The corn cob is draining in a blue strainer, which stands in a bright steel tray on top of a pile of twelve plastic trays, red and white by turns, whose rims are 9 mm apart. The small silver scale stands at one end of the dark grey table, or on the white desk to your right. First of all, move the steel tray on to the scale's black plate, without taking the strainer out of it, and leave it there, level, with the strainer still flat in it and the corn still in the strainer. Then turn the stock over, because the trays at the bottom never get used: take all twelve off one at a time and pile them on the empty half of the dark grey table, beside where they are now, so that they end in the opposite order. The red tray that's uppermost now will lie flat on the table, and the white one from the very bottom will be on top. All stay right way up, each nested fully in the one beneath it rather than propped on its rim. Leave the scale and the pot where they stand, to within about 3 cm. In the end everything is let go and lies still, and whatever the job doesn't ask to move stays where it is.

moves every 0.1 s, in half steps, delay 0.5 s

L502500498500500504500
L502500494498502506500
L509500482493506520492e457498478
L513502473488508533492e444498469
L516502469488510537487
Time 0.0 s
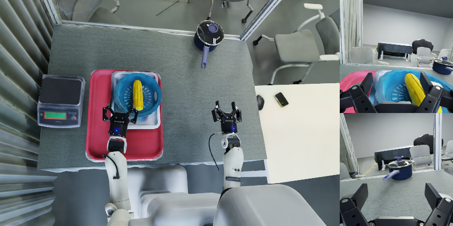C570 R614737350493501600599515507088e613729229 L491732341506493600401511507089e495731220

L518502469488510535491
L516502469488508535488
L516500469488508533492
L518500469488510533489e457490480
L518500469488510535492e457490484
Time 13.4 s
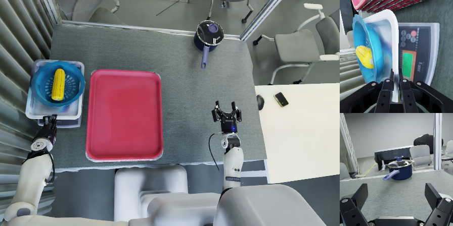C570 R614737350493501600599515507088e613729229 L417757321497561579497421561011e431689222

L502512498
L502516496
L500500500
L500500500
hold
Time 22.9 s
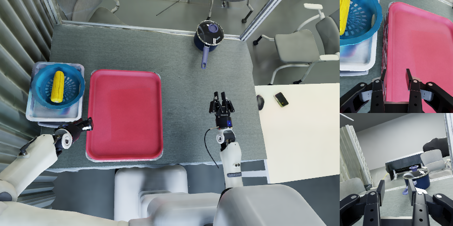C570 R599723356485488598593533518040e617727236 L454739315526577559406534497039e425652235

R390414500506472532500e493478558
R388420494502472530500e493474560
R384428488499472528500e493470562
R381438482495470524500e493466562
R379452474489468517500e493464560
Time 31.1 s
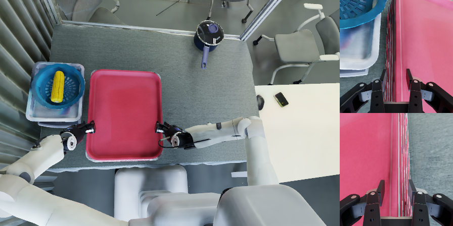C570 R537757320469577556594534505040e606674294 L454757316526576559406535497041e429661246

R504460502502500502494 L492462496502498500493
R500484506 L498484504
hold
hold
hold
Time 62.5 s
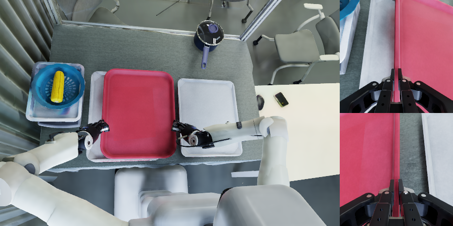C570 R557750321469577556594535504009e624664293 L473750317525576559406534496009e434655255

R574502504 L576502502
R574502504 L574502502
R574500504 L576502502
R576500504 L576502502
R574502506 L576502502
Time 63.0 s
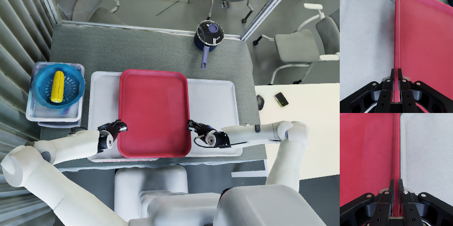C570 R576750322469577556594535504009e638659287 L492750318525576559406534496009e441658264

R574502506 L576502502
R574500506 L576502502
R574500506 L576500502
R574500506 L576502502
R576502506 L576502502
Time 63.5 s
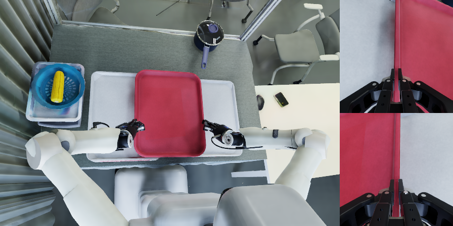C570 R594750323469577556594535505009e650655280 L510750319525577559406534496009e451662274

R574502506 L576502502
R574500504 L576502502
R574500504 L576502502
R574500506 L574502502
R574502506 L574504502
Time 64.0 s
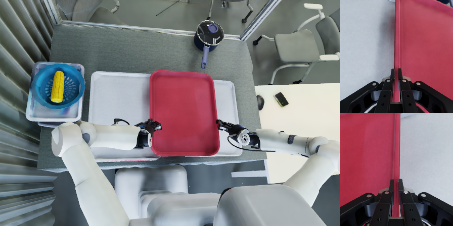C570 R612750324469577556594535505009e659652272 L528750321525576559406534496009e464667281

R574504506 L576504500
R572506504 L574506500
R568518502 L570518500e574512510
R566530501 L568530498e574516504
R554548499e496540506 L556544497
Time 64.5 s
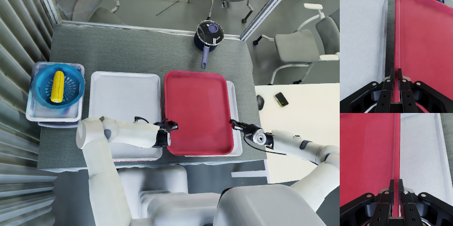C570 R631750326469577556594535504009e664651265 L547750322526576559406534496009e479672286

R542558498e489550513 L542556496
R522544493 L524540491
R510540495 L512538493
R506542498 L508540496
R504544496 L506542492
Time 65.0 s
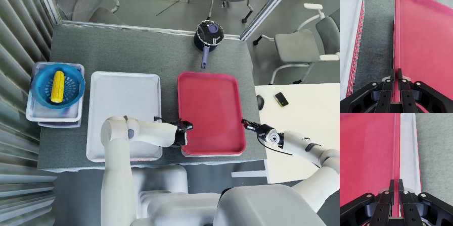C570 R647754328469576557594535504009e665655263 L563755324526576560406535496009e494676288

R504534496 L504534494
R502528496 L504528494e503530486
R502522496 L502522494e499530486
R500520496 L500522492
R500518500 L500518496
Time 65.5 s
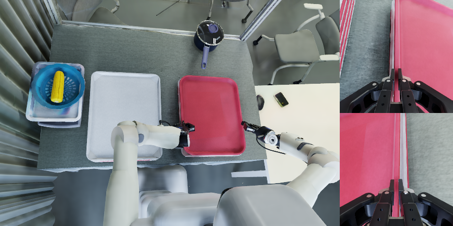C570 R651765328469577556594535504009e663663266 L567765324526576559406535496009e500683285

R500518498 L500518496
R500518498 L502518496
R500516498 L502516496
R500512496 L502512494e498518492
R500506496 L502508492e496514492
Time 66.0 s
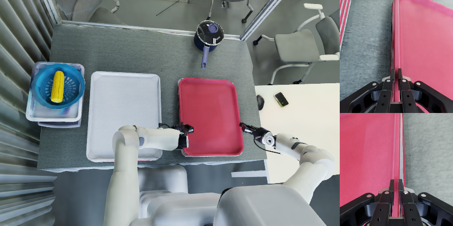C570 R651770327469577556594534504009e661668268 L567770324526576559406535496009e501688283

R500504498 L500506492
L500504494
L500504494
L500504494
L500502496
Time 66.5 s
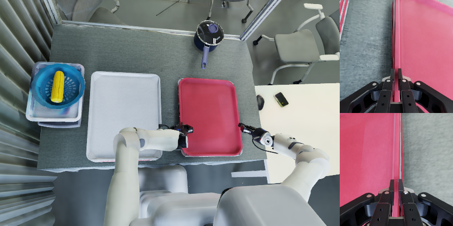C570 R651772327470577556594534504009e660671268 L567772324526576560406534497009e502690282

hold
hold
hold
R500500498500500500522 L500502498500498500522
R500500498500500500522 L500502500500498500522
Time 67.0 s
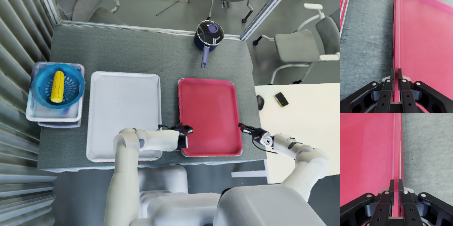C570 R651772327470577556594534504009e660670268 L567773323526576559406534497009e501691282

R500482500500500500516 L502482500500500500516
R500464500 L502464500
R502456504 L500458506
R500462504 L498464506
R490450501 L488452503
R480436501 L480438503
R466436504 L462440506
R452444503 L450448503
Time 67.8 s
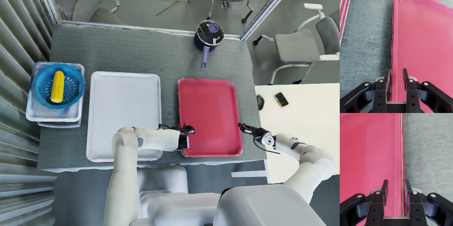C570 R651767327470577556594534504029e662666267 L567768322526577558406534496029e499688283

R438464501 L436466503
R430478498 L430480502e444458505
R428486496 L428488502e448456501
R426488498 L426490502
R424494498 L426496500
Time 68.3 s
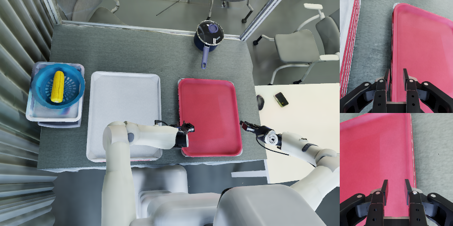C570 R643754326470578556594534503029e665656263 L559754322526577558406534496029e489680286

R424496498 L426500498
R426498496 L426500498
R424500492 L426500498
R424500492 L426500498
R424500492 L426498498
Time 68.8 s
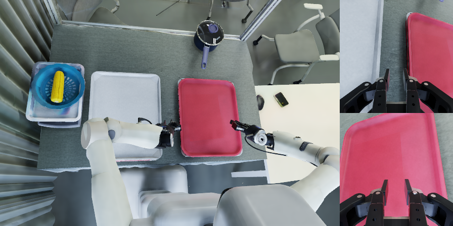C570 R627752325470577556594534503029e663653266 L543752321526577559406535496029e475673285

R424500494 L426498498
R426502492 L426498498
R426500492 L426500498
R424500492 L424500498
R424500492 L426498498
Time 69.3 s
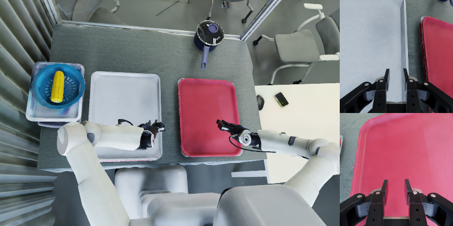C570 R608752324471577556594534503029e657655273 L525752319526577558406535496029e461668279

R424502492 L426498498
R424500492 L426498498
R424500490 L424500498
R424500492 L424500498
R424500492 L424500498
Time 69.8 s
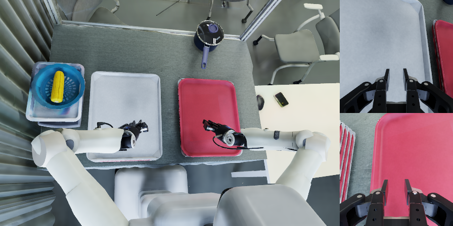C570 R590752323470577556594534503029e648658282 L506752318526577558406535496029e449663272

R426500494 L424498500
R426500492 L424498500
R424500492 L424498498
R426500492 L424500498
R428502494 L426500498
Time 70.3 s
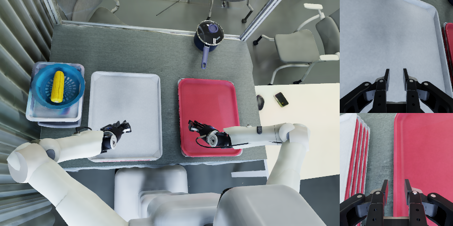C570 R572752322470577556594534503029e636663288 L488752317526577558406535496029e439658262

R434502495 L432502498
R442502493 L442502499
R454502496 L452502499
R472500497 L470500498
R480504497 L478504499
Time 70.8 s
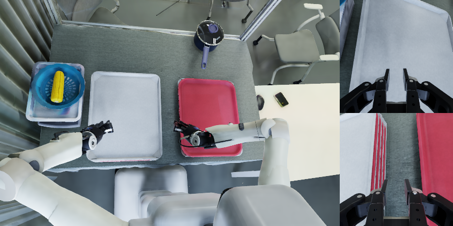C570 R554752320470577556594534503029e622668293 L470752316526577558406535496029e433656254

R480506499 L478506501
R478506497 L476510499
R482506499 L480510497
R484506499 L484508497
R486504497 L484508497
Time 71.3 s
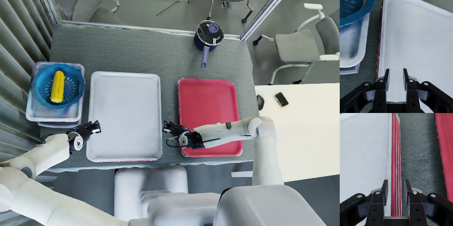C570 R544753320470577556594534504029e613671294 L460753316526576559406535496029e431655250

R486504497 L482508497
R486504499 L484506497
R492502500e486494501 L490504497
Re492492502 L496502498
R500498504 L496502498
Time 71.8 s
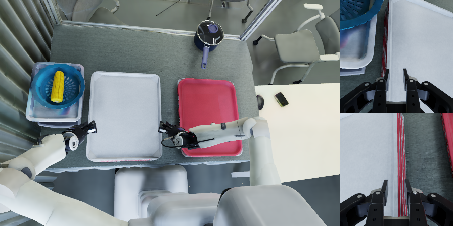C570 R539754319470577556594534504029e609673294 L456754315526576559406535496029e431656249

hold
hold
hold
hold
hold
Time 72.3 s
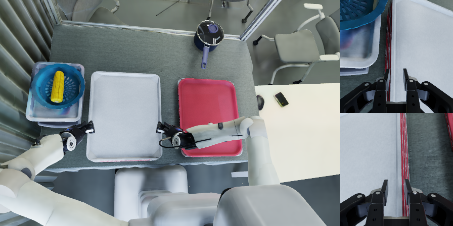C570 R538755319470577556594534503029e607674294 L454755315526577559406535496029e431657249

R498510500 L500514502
R498524500 L498526502
R500526496500500500493 L502524500500502500493
R500520496500500500493 L504518500500500500493
R500512498500500500473 L504508502500500500473
R500506498498500500477 L504502502500500500477
R500502498498500500489 L502500504500500500489
R500502498498500500494 L502500502500500500493
R500502498498500500494 L502500502500500500493
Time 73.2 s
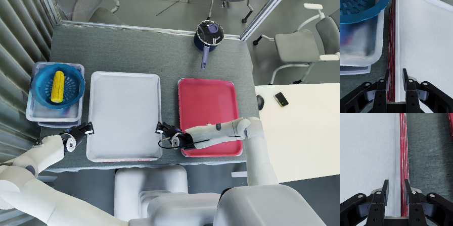C570 R537759319469576557594534504023e606675294 L453760315525577559406534496023e431659251

R500502498500500500494 L502500502500500500493
R500494498 L502492502
R500488498 L502486502
R500472500 L502468502
R498458500 L500456502
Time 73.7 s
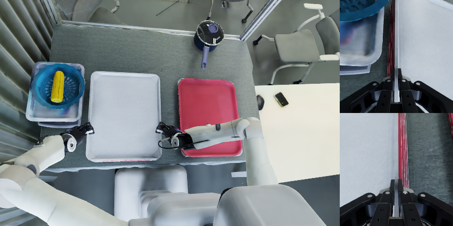C570 R538759319469577556594534504007e606675294 L454760315525577559406534496008e432659251

R498470502 L500468506
R498488502 L500486506
L502496502
L502496502
L500496502
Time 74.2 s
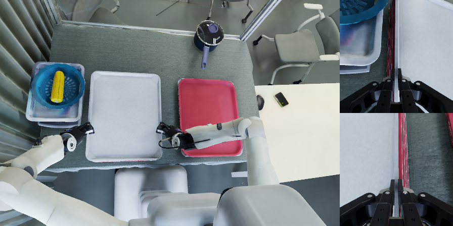C570 R538755319470577556594534504007e607674294 L454755314525577558406534496008e431657250

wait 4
R528496501 L530496502
R554492505 L558492503
R572496510 L574492508
R574498510 L576496508
R574500508 L576498506
R574500506 L576500504
R576500506 L578502502
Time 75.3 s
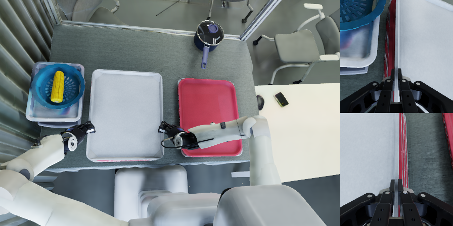C570 R543753319469577556594534504007e612670294 L459753315524577559406533495008e431656250

R574500506 L576502502
R574500506 L576502502
R576500506 L576502502
R574500506 L576502502
R574500506 L576502502
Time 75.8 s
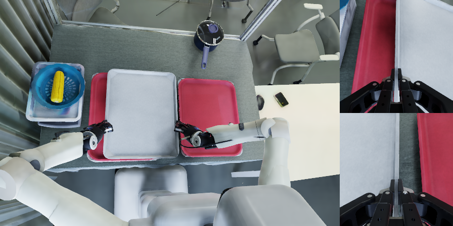C570 R561752321469577556594535505007e627665292 L477752317524577560406534496008e435657257

R576500506 L576502502
R574500506 L576502502
R574500508 L576502502
R574500508 L576502502
R574500508 L576502502
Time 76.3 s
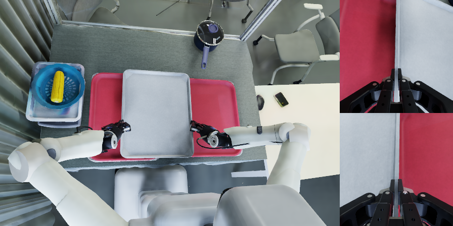C570 R579752322469577556594535505007e640660286 L495752318524577560406534496008e443660267

R574500508 L576502502
R576500508 L578502502
R576500506 L576502500
R574498506 L576502500
R576498508 L576502502
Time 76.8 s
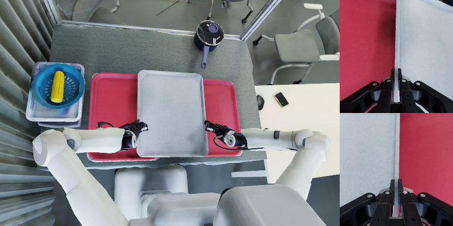C570 R597752323469577556594535505007e651656279 L513752319524577559406534496008e454665275

R574500508 L576502502
R574500506 L576502500
R576500506 L576504500
R574498506 L576502500
R574502506 L574506500
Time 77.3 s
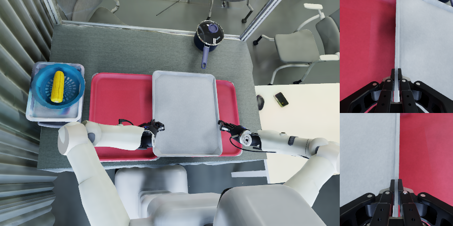C570 R616752324469577556594535505007e659653271 L532752321525577559406534496008e467670282

R574508506 L574510500
R572512504 L574514498
R566526501 L568528498e570516504
R558536501 L560538497e566520497
R534528498 L534528494
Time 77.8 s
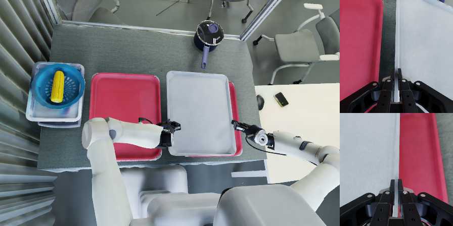C570 R634752326469577556594535505007e664653265 L550752322525576560406534496008e482675286

R516532499 L516532493
R512538503 L512540497
R510542497 L512542493
R508532496 L508532492
R504526498 L504526494
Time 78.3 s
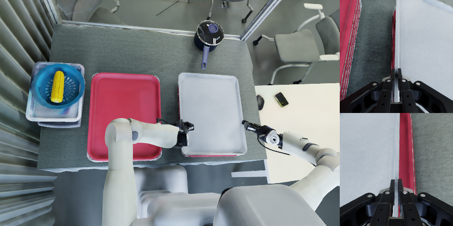C570 R649757327469577556594534504007e665658264 L565758323525576559406534496008e497679287

R502522498 L502524496
R502518498 L502522494e499524490
R502516498 L502520494e497524490
R500516500 L500520494
R500516500 L500518496
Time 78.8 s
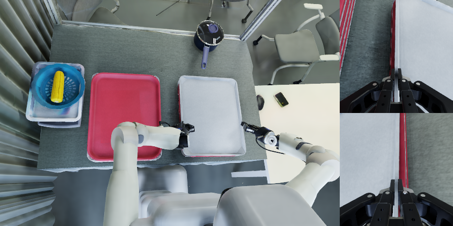C570 R651765327469576557594534504007e662664267 L567765323525576560406534496008e500684285

R500514498 L500516496
R500510498 L500512494
R502506498 L502508492
R502504498 L502506494
L502504494
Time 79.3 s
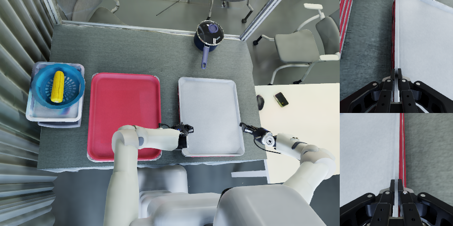C570 R651769327469577557594534504007e661667268 L567769323525576560406534496008e501688283

L500504494
L500504494
L500504494
L500504496
L500502496
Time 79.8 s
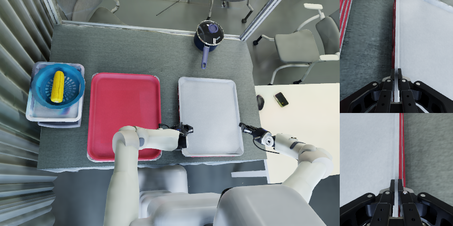C570 R651770327469577557594534504007e660668268 L567770323525576560406534496008e501689283

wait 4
R500498500500500500523 L500500500500500500523
R500498500500500500523 L500500500500500500523
R500498500500500500517 L500500502500500500517
hold
hold
hold
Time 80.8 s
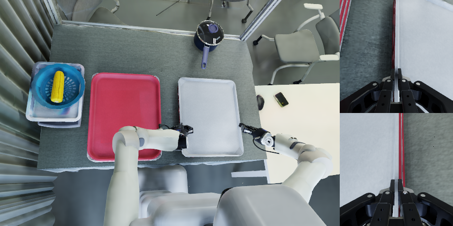C570 R651770327469577556594534504012e660669268 L567771323525577559406534496012e501689283

hold
R500482500 L500482500
R500464500 L500464500
R494446504 L492444506
R486436503 L482436505
R466440504 L462442504
R450452503 L446454503
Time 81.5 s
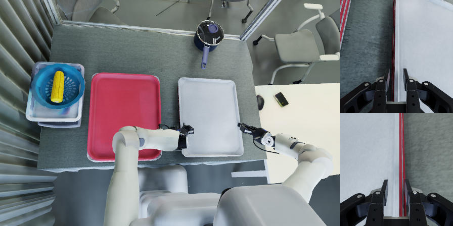C570 R650769326469577556594534504029e661666268 L567770322525577558406534496029e500687283

R434470501 L432472502
R430482498 L428482502
R428488498 L428490500
R426492500 L426494500e444468495
R424496498e487506517 L426498498e444468493
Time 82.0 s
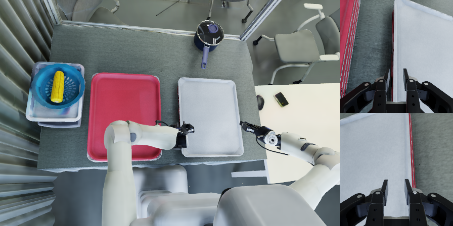C570 R644756326470577556594534504029e664657265 L561757321526577558406534497029e491680286

R424498496e485508519 L426496500
R426502492 L426498498
R424502494 L424498498
R424502494 L426498498
R424502494 L426498498
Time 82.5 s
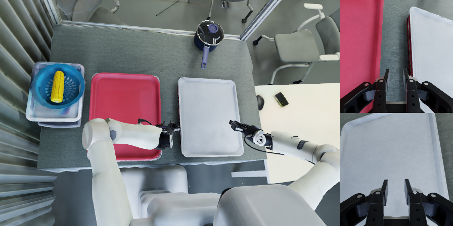C570 R626754325470577557594534504029e662654268 L543755321526577559406534497029e476674285

R424502492 L424498498
R424502492 L424498498
R424502492 L426498498
R424502492 L426498498
R424502492 L426498496
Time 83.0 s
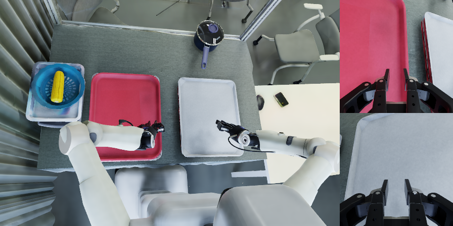C570 R608754324470577557594534504029e656656274 L525755319526577559406534497029e462669280

R424502492 L426498496
R424502492 L426498496
R424502492 L424496498
R424502490 L424496500
R424502492 L424498500
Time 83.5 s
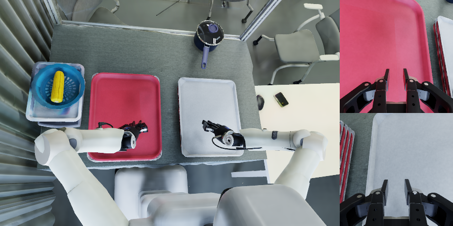C570 R590754323470577557594534504029e647660282 L506755318526577559406534497029e450664273

R424502492 L424498498
R424502494 L424498498
R424502492 L424498498
R426502492 L424498498
R426502492 L426500498
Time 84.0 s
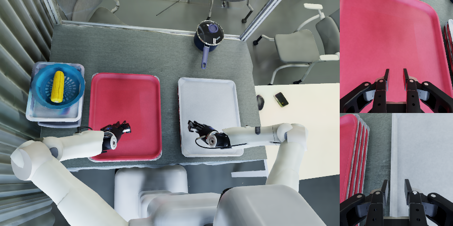C570 R572754322470577557594534504029e635665289 L488755317526577559406534497029e441659264

R432504494 L432500498
R442504493 L442500497
R454502494 L454500498
R472502497 L472500499
R478506497 L478504499
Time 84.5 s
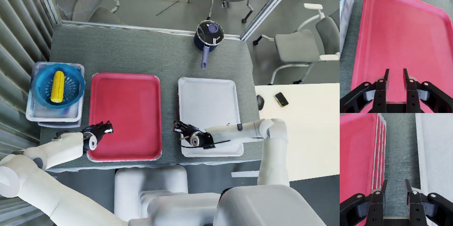C570 R553754320470577557594534504029e622670293 L470755316526577559406534497029e434657256

R478508497 L478506499
R476508497 L476508497
R482508497 L480508497
R484508497 L482508497
R484506497 L484506497
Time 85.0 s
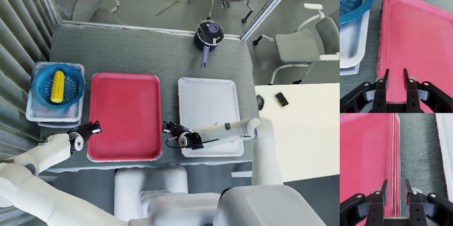C570 R544755320470577557594534504029e613673294 L460755316526576559406534497029e432656252

R484506497 L484506495
R486506497 L484506495
R490504497 L490504497
R496502498 L496502498
hold
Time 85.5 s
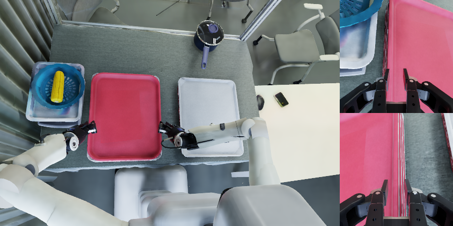C570 R539756319470577556594534504029e609675294 L456757316526576559406534496029e432657251

hold
R498512498 L498514498
R498526498 L498526496
R498526496498500500493 L500524498500500500493
R498520496498500500493 L500518500500500498493
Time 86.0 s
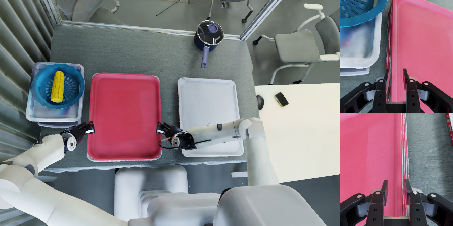C570 R538757319469577556594534504029e607676294 L454757315525577559406534496029e432658251

R498510498500500500473 L502508502500500498473
R500504498500500500477 L502502500500500500476
R498502500500500500489 L500498502500498500489
R498502500500500500492 L500500502500498500492
R500500498500500500492 L500500502500500500492
R500500498500500500492 L500500500500500500492
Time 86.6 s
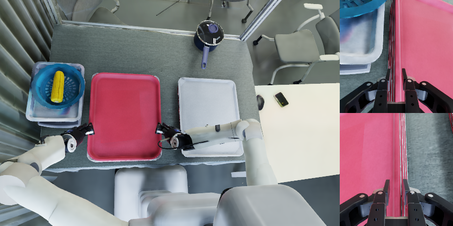C570 R538762319470577556594534504011e606678293 L454762315526577559406535497012e433661253

R500494498 L500492500
R500486500 L500486500
R500470502 L500468504
R500458504 L500456506
R498470504 L498468506
R498486504 L498486506
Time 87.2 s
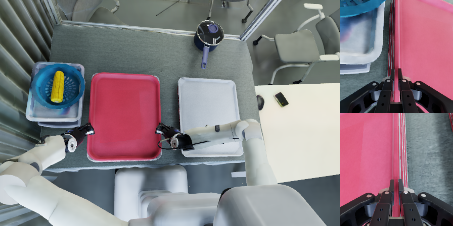C570 R538762319470577556594534504009e606678293 L454762314526577558406534496009e432660252

R500496502 L500496502
R500496502 L500496502
R500496502 L500496502
R498496502 L500496504
L500498502
